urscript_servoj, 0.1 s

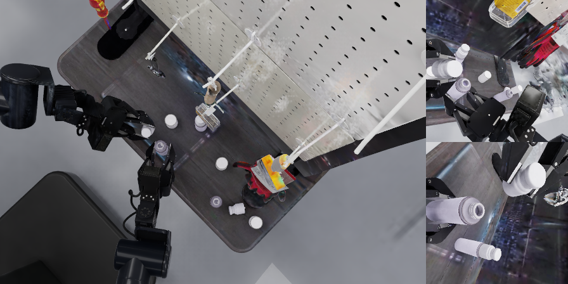R joints -14 -21 46 -79 -24 11 0, 490 -16 84, 70 54 -46, 61 -79 0, 32. L joints -41 43 -70 -100 14 20 -19, 495 35 191, 45 -67 -60, -88 -19 -44, 27. Camera 485 -192 1401, 9 8 -99, 73 -69 1
servoj([-0.2404, -0.3694, 0.7952, -1.3826, -0.4270, 0.1892, -0.0077]) # right
rq_move(179) # right
servoj([-0.7236, 0.7507, -1.2183, -1.7469, 0.2419, 0.3557, -0.3342]) # left
rq_move(190) # left

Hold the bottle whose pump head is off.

servoj([-0.2585, -0.3818, 0.8051, -1.3730, -0.4262, 0.1904, 0.0374]) # right
rq_move(255) # right
servoj([-0.7824, 0.7719, -1.2802, -1.7111, 0.1237, 0.2749, -0.4087]) # left
rq_move(255) # left
